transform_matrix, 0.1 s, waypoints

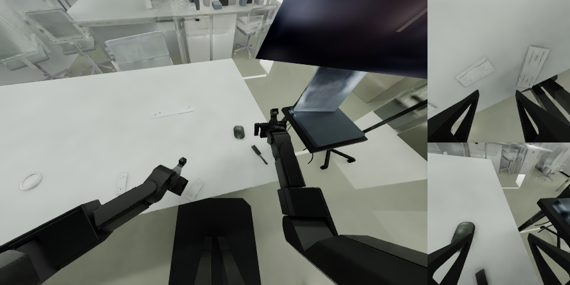R 613 -262 146, 85 -8 -51, 0 -99 15, 99. L 317 190 65, 0 2 -100, -41 -91 -2, 67. Base. Camera 218 22 650, 49 -1 -87, 0 -100 1
right matrix: 0.519 0.003 0.855 0.613 0.133 -0.988 -0.077 -0.262 0.844 0.154 -0.513 0.146; gripper: 0.099
left matrix: 0.913 -0.407 -0.002 0.317 -0.407 -0.913 0.018 0.190 -0.009 -0.016 -1.000 0.065; gripper: 0.067
base: 0.000 0.000 0.000

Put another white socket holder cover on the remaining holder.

right matrix: 0.519 0.003 0.855 0.613 0.133 -0.988 -0.077 -0.262 0.845 0.154 -0.513 0.147
left matrix: 0.894 -0.448 -0.005 0.316 -0.448 -0.894 0.016 0.170 -0.011 -0.012 -1.000 0.067; gripper: 0.068
